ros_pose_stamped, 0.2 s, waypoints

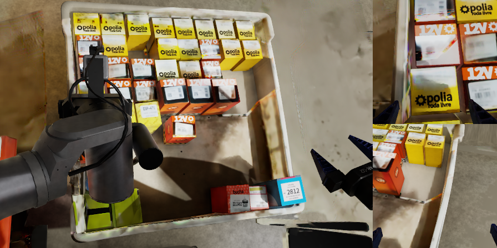R 248 -322 239, 79 21 -57, 27 -96 2, 103. L 381 163 114, 61 2 -79, 5 -100 1, 70. Camera 139 210 845, 23 -31 -92, -7 -95 31
right_pose: {position: {x: 0.2476, y: -0.3222, z: 0.2388}, orientation: {x: -0.878, y: -0.128, z: -0.459, w: 0.054}}
right_gripper: {position: 0.1034}
left_pose: {position: {x: 0.3815, y: 0.1626, z: 0.1143}, orientation: {x: -0.946, y: -0.024, z: -0.324, w: 0.004}}
left_gripper: {position: 0.0697}

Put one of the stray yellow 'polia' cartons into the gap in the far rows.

left_pose: {position: {x: 0.3907, y: 0.1643, z: 0.1135}, orientation: {x: -0.945, y: -0.025, z: -0.325, w: 0.006}}
left_gripper: {position: 0.0562}
